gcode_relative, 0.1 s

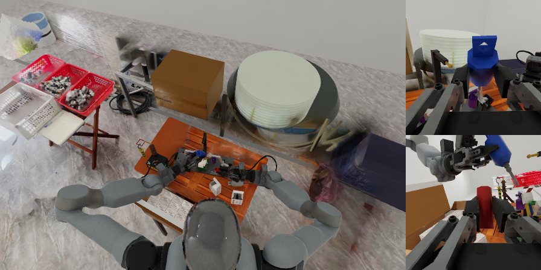R 466 -37 183, 8 99 15, 98 -6 -17, 21. L 521 52 260, 62 -78 -5, -78 -62 12, 34. Camera -110 4 1338, 57 3 -82, 3 -100 -2

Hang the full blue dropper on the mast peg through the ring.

T1 G91 G1 X0.0 Y0.0 Z0.0 A0.0 B0.0 C0.0 S0.0
T2 G91 G1 X3.4 Y1.8 Z-2.4 A0.8 B0.1 C4.2 S0.0
